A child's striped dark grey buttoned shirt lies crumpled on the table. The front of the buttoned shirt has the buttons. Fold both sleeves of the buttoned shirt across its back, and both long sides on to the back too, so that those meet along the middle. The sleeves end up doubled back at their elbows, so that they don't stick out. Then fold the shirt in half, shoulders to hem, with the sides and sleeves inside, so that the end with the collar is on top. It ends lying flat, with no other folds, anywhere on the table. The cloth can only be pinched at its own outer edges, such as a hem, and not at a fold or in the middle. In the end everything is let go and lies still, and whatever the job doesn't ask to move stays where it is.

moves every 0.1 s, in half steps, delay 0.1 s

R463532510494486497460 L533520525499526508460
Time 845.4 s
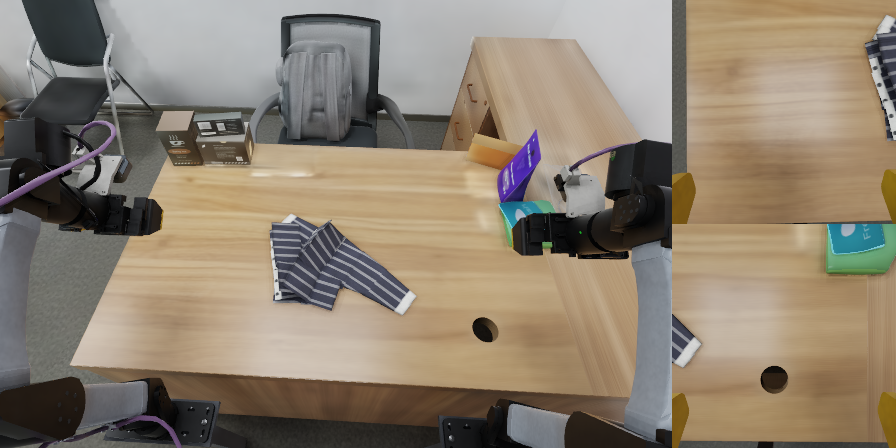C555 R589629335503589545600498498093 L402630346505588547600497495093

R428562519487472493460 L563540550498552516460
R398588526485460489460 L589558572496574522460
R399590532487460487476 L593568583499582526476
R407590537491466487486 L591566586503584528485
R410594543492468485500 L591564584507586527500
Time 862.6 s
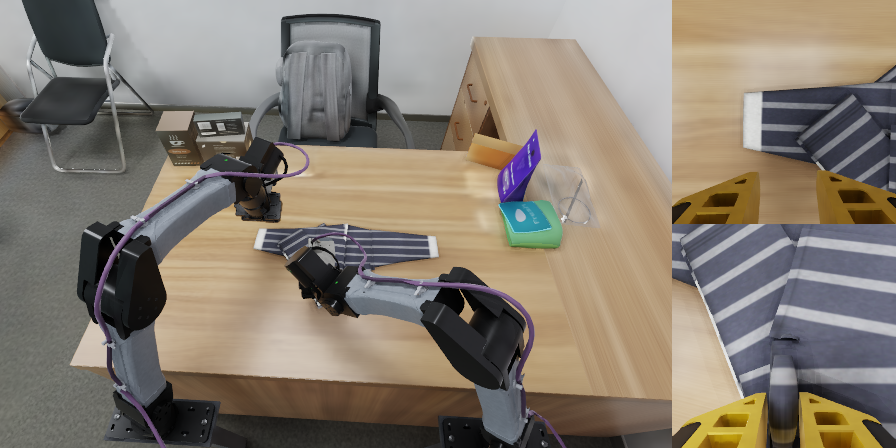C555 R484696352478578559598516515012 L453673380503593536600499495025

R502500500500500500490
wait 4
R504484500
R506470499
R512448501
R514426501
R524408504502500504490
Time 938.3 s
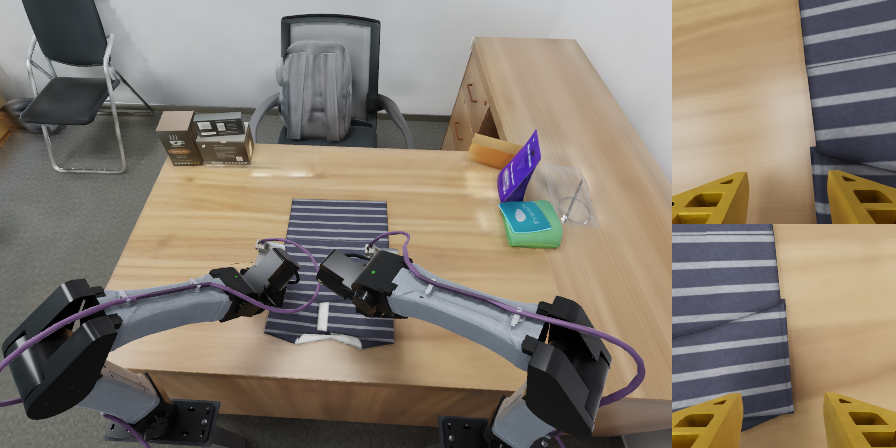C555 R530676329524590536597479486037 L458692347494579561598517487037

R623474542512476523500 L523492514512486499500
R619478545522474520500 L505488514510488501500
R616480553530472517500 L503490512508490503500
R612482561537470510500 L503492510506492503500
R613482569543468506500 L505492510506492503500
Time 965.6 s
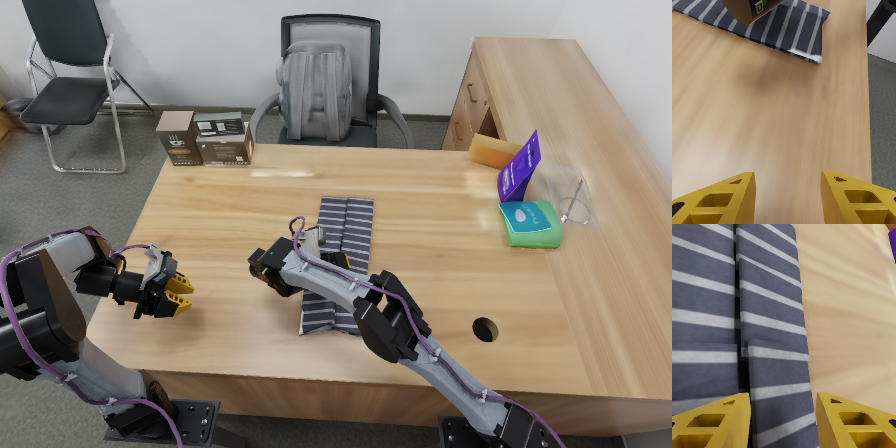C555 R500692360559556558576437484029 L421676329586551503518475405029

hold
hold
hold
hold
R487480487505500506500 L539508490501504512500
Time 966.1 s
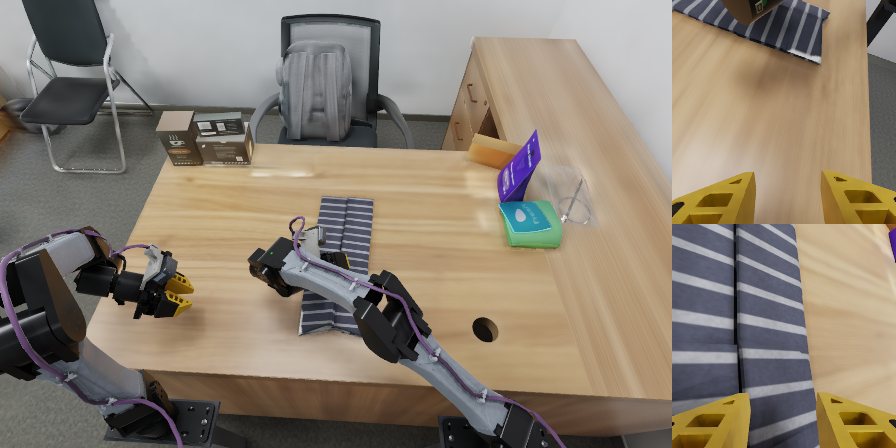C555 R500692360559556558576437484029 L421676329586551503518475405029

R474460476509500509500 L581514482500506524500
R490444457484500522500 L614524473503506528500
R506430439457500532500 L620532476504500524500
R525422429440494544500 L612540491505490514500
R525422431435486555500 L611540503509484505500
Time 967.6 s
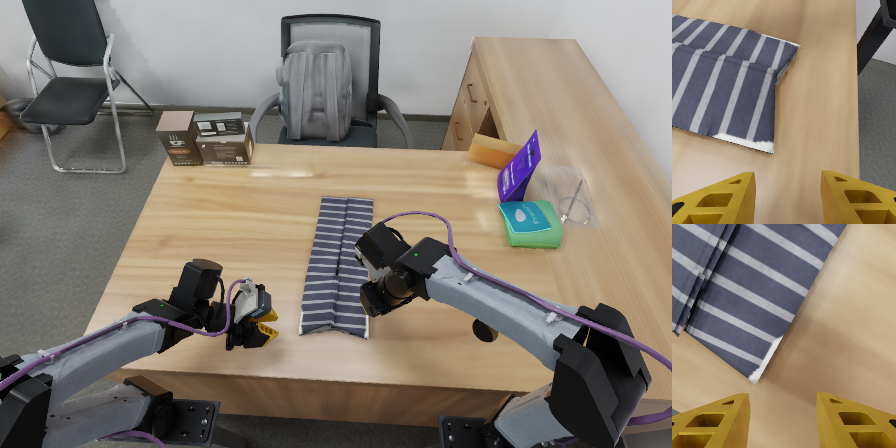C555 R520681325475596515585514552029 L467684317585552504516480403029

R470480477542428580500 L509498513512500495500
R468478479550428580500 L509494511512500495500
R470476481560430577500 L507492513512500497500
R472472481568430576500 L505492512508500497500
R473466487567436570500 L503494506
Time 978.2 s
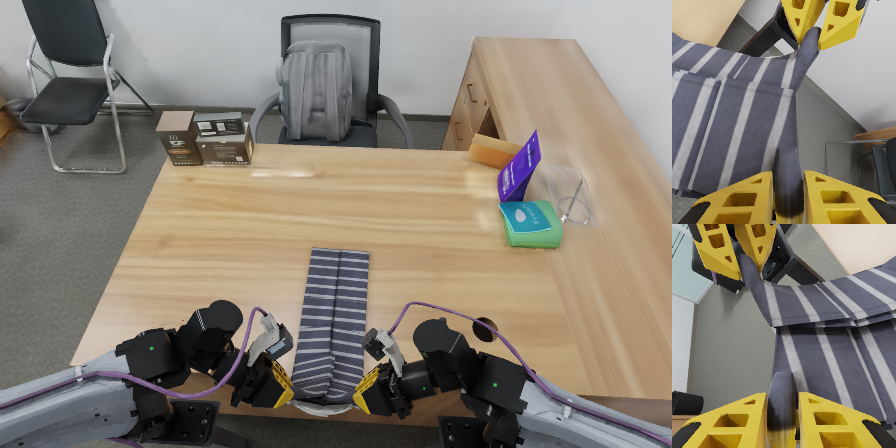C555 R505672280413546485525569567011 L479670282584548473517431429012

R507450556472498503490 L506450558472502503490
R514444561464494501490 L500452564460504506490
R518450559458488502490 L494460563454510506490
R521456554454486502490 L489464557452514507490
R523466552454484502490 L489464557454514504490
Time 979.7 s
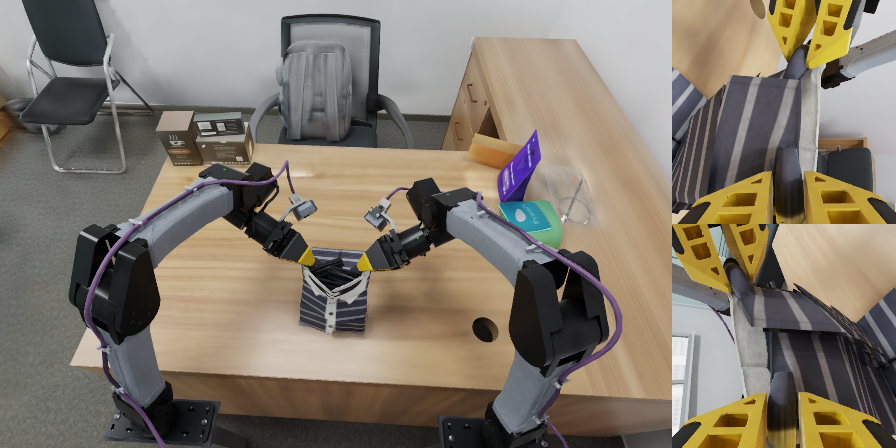C555 R508660339412537470524589539011 L486657341582540459520413456011

R521562548478500506490 L491572551474500499490
R521564546478500506490 L493576553476500498490
R521564548480500506490 L491578555478498498490
R519566550484502506490 L491580555482498498490
R521570548486502503490 L491582551484498500490
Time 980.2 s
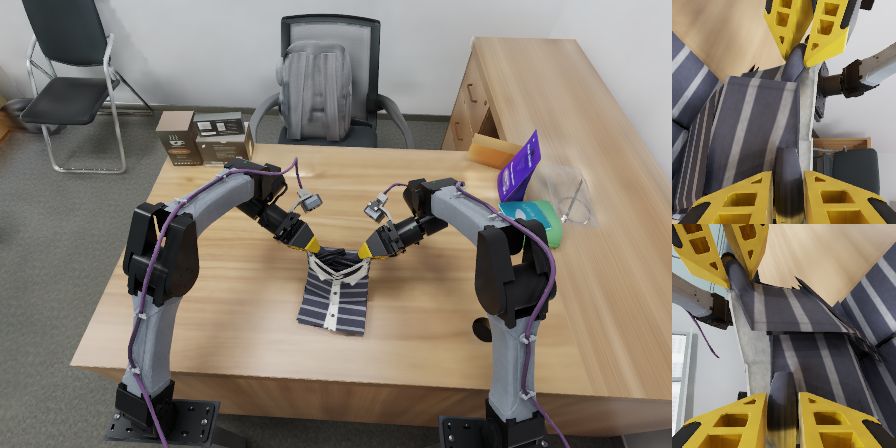C555 R510675354412536468523589540011 L488672356582539458519412456011

R520564544492502503490 L491578549488498499490
R520562544496502502490 L490576545492498501490
R521552532496502500490 L487564533496500498490
R520546524496502498490 L486556525500500496490
R517532510492500499518 L487542511503500490517
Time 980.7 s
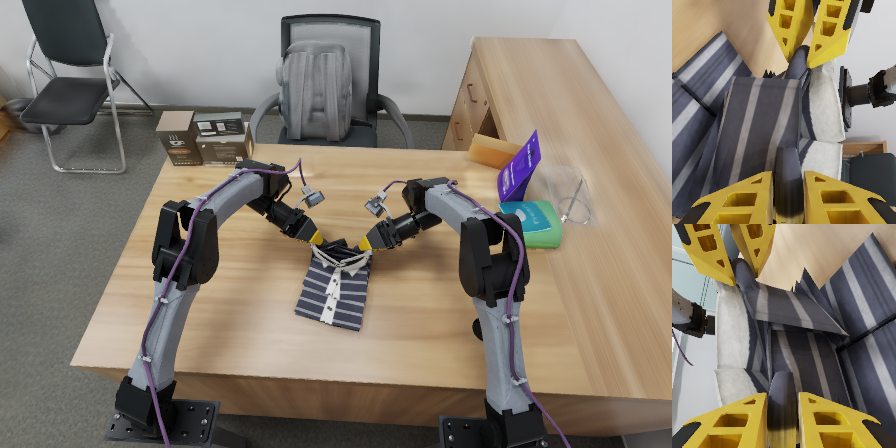C555 R511685365412537471521587545011 L488682368583541461518415450011

R516526500490500497518 L490534503507500485517
R514516501494500503514 L494526503508500483514
R518510500497502506500 L492514505506500481500
R518492520503502510500 L494480525510500479500
R520474538505502512500 L494460539510500479500
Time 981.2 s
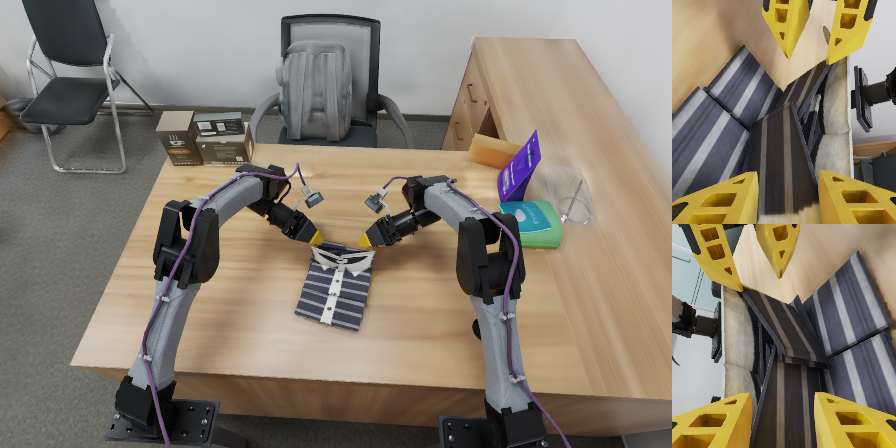C555 R511685369411538473520583552027 L489685371584540465512421440027

R521452546505502514500 L493440549510498477500
R523440534499502514500 L488444539498498480500
R546454496515504505500 L471476507506496483500
R565470466534508495500 L456502484521494484500
R599474446547520467500 L429508471534488501500
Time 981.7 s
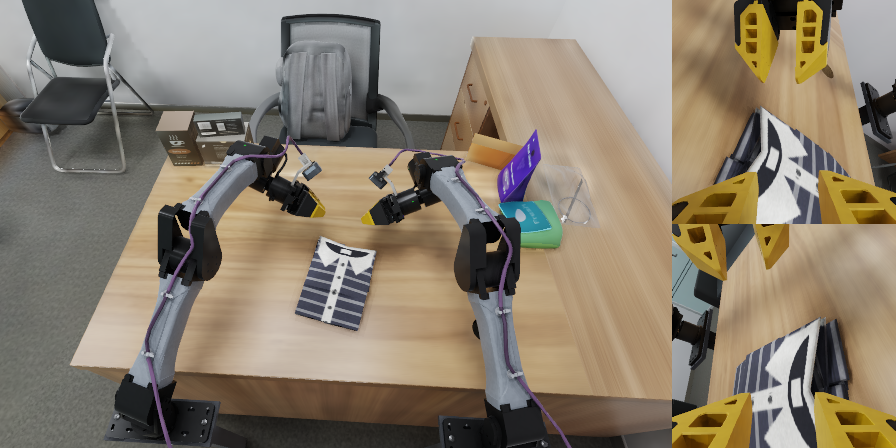C555 R515679376410539480518573566027 L488675378589537472505432427027

R621446464571528445500 L417470494559482510500
R635440479577542428500 L400450510569472529500
R645466480571554421500 L386460507565464546500
R635504481560562430500 L377490500554452555500
R625524486553564441500 L371516498546444560500
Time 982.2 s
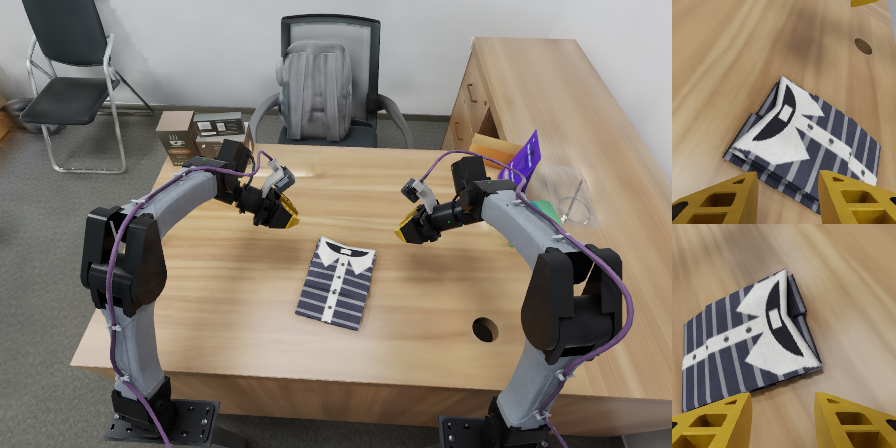C555 R536668365432569524552523582027 L471665375583556504526469409027

R593526503535550462500 L377532500537442553500
R562514514520534478500 L388532509535444547500
R540506520509522489500 L419528516521460530500
R529512505499514494500 L447524517510472519500
R524516494494510497500 L465522515501482510500
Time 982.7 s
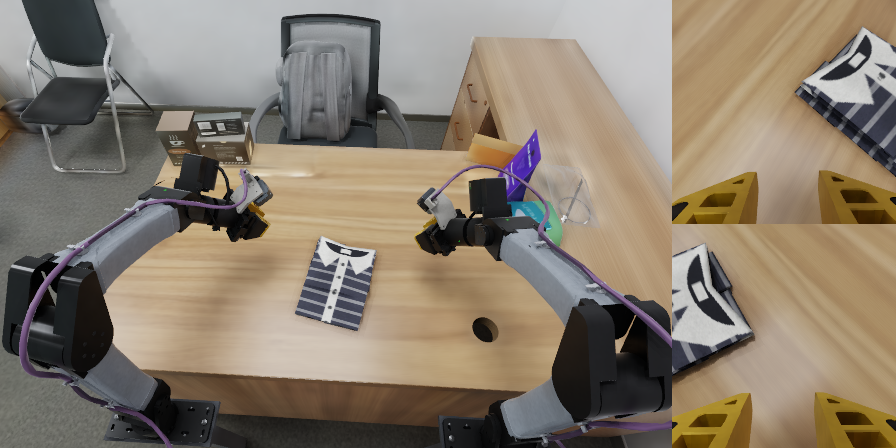C555 R545669367449571548568499573027 L455665374562569537552499415027

R521518488492508499500 L474526503497488506500
R517518486492506499500 L478526496494492505500
R509512487494504499500 L479526492492492503500
R503502492 L483520494492494503500
R501498494 L489512495
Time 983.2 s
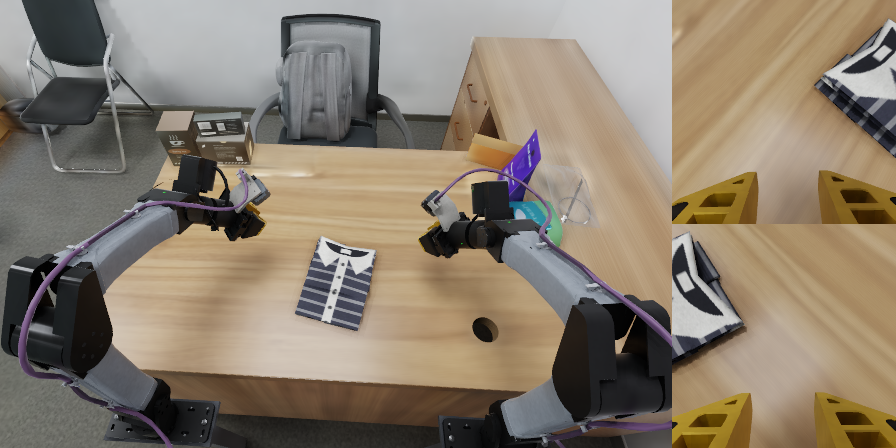C555 R548671366452573548571501571027 L453668375558571539556499417027

R499498494 L496504496
R499500494 L500504496
R499502494 L500504496
R499504494 L500502496
R500504496 L500502496
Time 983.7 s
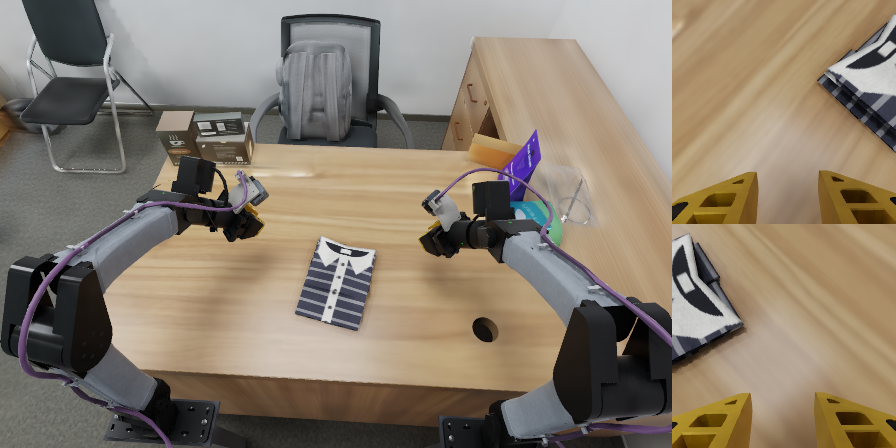C555 R548671366452573548571500571027 L452668375558571539557499418027

L500502496
L500502496
L500502496
L500502496
L500502496
L500502496
L500502496
hold
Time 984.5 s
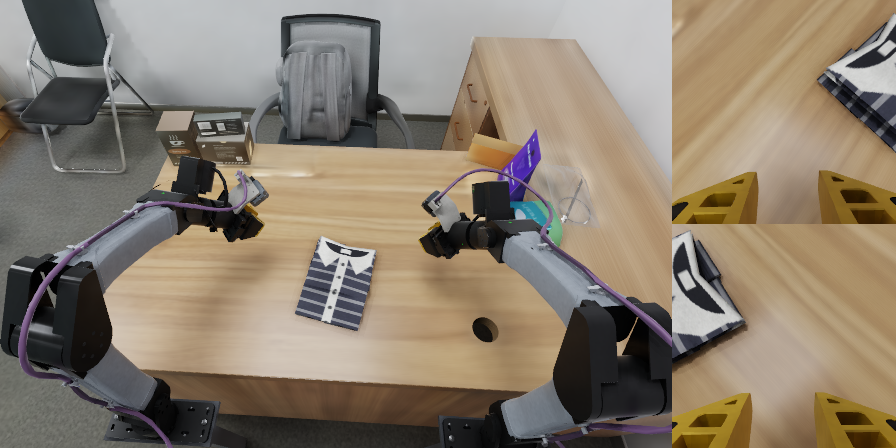C555 R548671366452574547571501571027 L452668375558572539557499418027

hold
hold
hold
hold
hold
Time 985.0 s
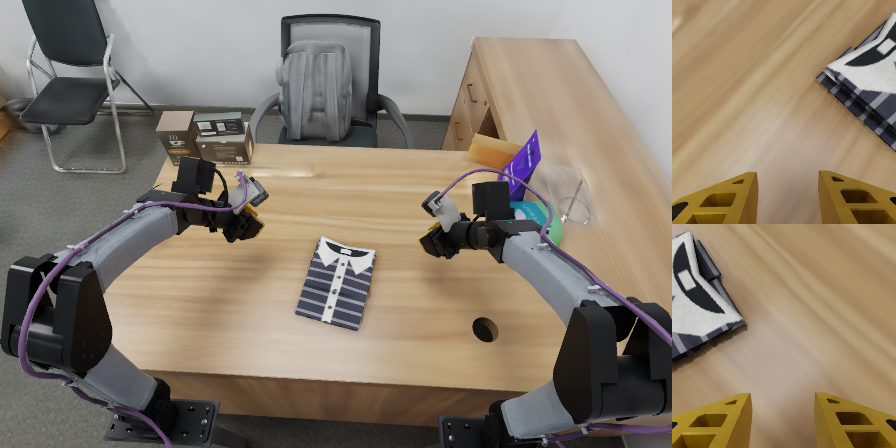C555 R548671366452574547571501571027 L452669374558572539557499418027

hold
hold
hold
hold
hold
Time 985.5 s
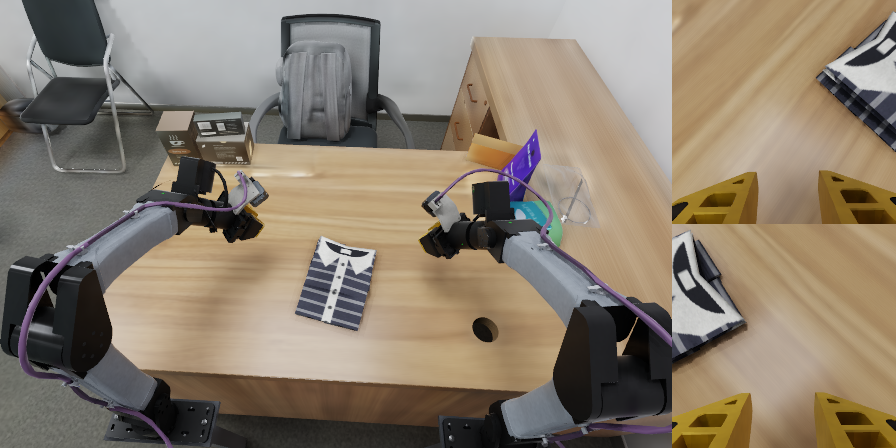C555 R548671366452574547571501571027 L452669374558572539557499418027

hold
hold
hold
hold
hold
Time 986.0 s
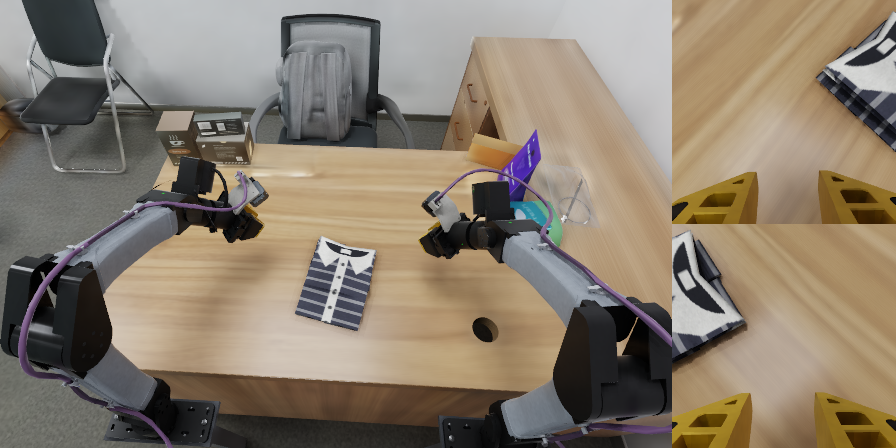C555 R548671366452574547571501571027 L452669374558572539557499418027

done
